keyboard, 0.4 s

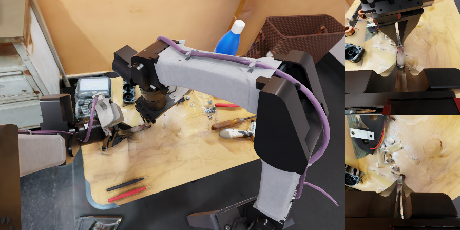R 16 524 260, 17 98 13, 65 -1 -76, 9. L -40 536 229, 88 27 40, 42 0 -91, 18. Camera 554, 15 87 47, 99 -16 0

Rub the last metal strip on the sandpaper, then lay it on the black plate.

R> a1 r15 w1 k1 x9 L> a1 x11
